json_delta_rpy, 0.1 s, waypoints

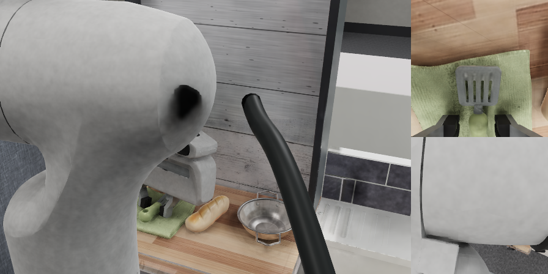R 299 90 21, -25 5 -97, -21 -98 0, 32. Camera -254 -236 463, 83 35 -44, 39 -92 0

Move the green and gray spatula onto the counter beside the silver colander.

{"arm": {"position": {"x": 0.4, "y": -0.6, "z": 0.5}, "rotation": {"roll": 0.0, "pitch": 0.5, "yaw": 0.1}, "grip": 0.24}}
